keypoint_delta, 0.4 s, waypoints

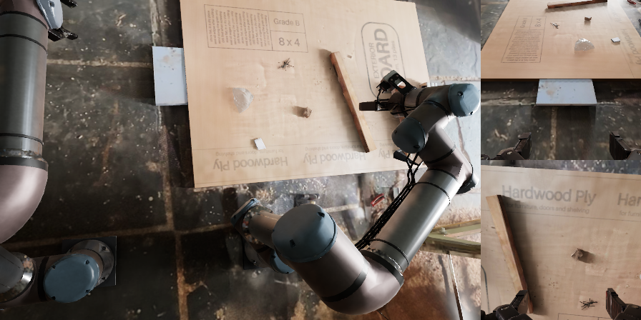R 669 759 321, 1 96 29, -98 7 -16, 88. L -222 810 481, 61 79 6, 10 0 -100, 88. Camera 1122, 28 95 15, 96 -28 0

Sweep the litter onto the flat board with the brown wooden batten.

R652636560494511474500505448 L500500500500500500500500500
